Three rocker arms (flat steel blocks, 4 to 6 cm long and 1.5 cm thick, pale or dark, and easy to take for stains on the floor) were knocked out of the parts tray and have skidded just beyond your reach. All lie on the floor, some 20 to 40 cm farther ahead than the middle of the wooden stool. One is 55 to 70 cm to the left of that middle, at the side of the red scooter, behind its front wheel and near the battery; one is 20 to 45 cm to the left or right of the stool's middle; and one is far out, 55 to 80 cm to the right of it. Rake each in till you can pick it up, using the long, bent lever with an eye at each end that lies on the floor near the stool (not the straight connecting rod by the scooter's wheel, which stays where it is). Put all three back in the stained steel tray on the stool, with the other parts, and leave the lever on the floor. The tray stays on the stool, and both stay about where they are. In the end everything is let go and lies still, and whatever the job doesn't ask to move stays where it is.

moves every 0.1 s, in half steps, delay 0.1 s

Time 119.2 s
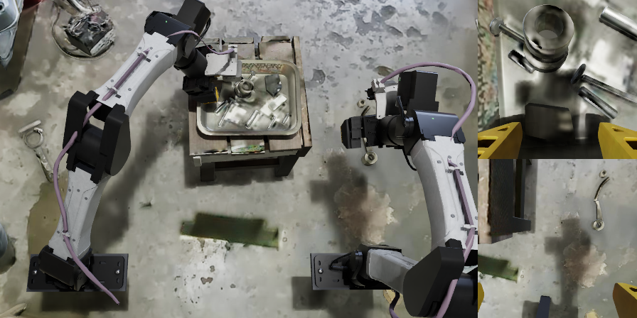C575 R581714321496595531599500512092 L498733354546589494495496400053

L497332484515490488500
L494366457510480491512
L490402439506470494512
L490438435501470498506
L489464426495464502511
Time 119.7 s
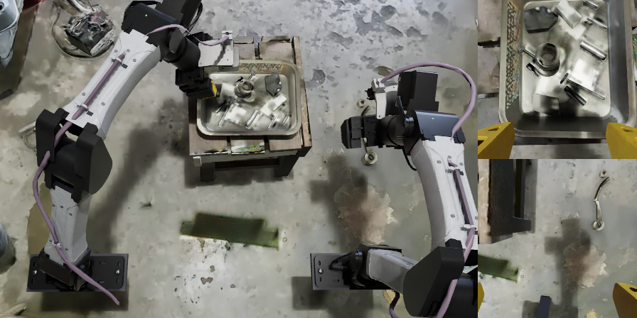C575 R581714321496595531599500512092 L496711348550587504502504400064

L485480424493460502511
L481484429492460504506
L476476432495458502512
L469476432497456501512
L466480435497458501505
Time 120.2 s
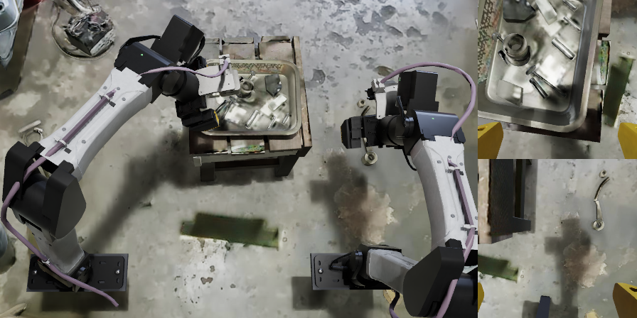C575 R581714321496595531599500512092 L495709332547588510520501402084

L451490446497462501508
L440498459497466501508
L436506466497470503500
L449500477499476502500
L451500493502482501500
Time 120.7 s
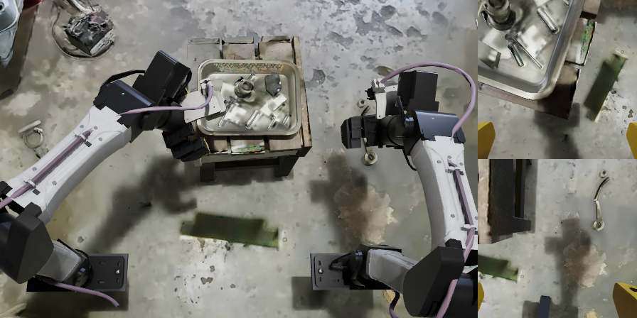C575 R581714321496595531599500512092 L487710320544589515536498407093

L454500503502486501500
L456502505502488501500
L464500504504492501500
L469496504504494499500
L471494502
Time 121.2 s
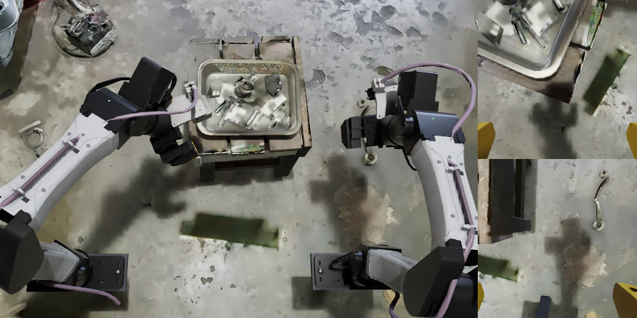C575 R581714321496595531599500512092 L481713319542589516541498409093

L471494502
L473494503
L478494503
L483492500
L489488500
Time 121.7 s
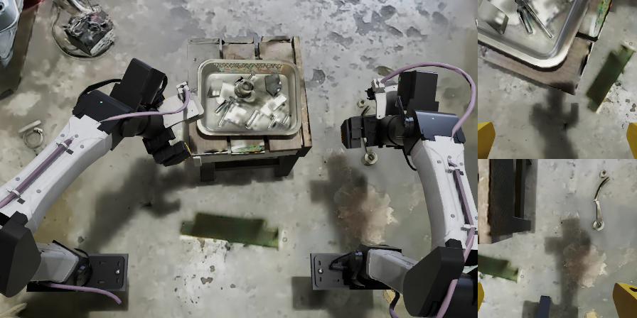C575 R581714321496595531599500512092 L477715319541590517542498409093

L491486501
L493486502
L493486502
L493486502
L493486502
L493486502
L494488500
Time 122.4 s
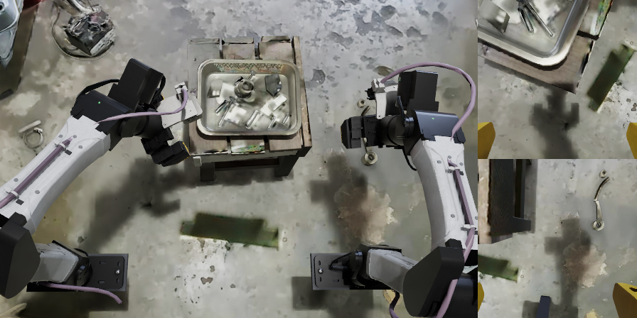C575 R581714321496595531599500512092 L476714319541589518542499409093

L498494499
hold
hold
hold
hold
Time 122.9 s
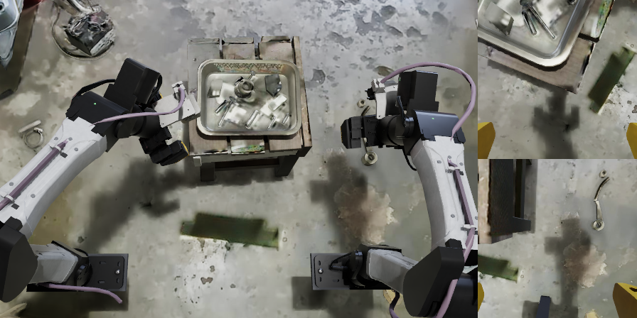C575 R581714321496595531599500512092 L476713319542589519543500410093

hold
hold
hold
hold
hold
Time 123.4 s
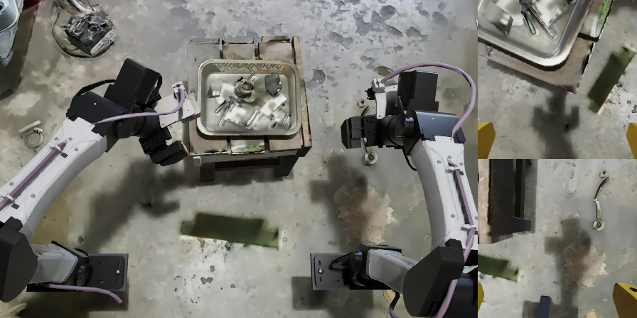C575 R581714321496595531599500512092 L476713319542589519543499410093

hold
hold
hold
hold
hold
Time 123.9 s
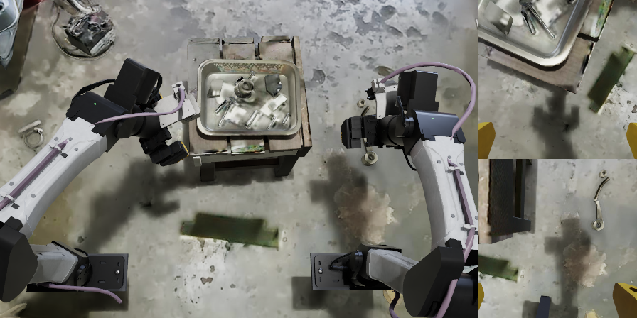C575 R581714321496595531599500512092 L476713319542589519543499410093

done
